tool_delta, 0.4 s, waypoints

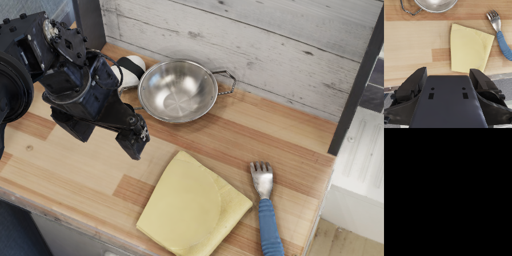R -78 476 298, 25 97 8, 88 -19 -44, 56. Camera 605, 0 84 54, 100 0 0

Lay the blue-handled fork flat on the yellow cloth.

R501543529507497484482
